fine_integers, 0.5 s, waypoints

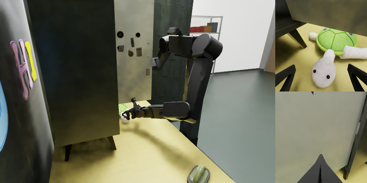R 308 -264 342, 48 88 0, 88 -48 -1, 0. L 371 -102 97, 49 -81 -32, -86 -51 -1, 95. Camera 676 933 651, -32 -88 -34, -94 35 0
30756,-26421,34234,-15642,-9225,-15625,0,37101,-10213,9650,18816,-10745,13614,9532

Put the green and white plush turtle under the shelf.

30750,-26400,34217,-15648,-9219,-15621,0,38654,-13693,3136,18812,-10751,13595,9627
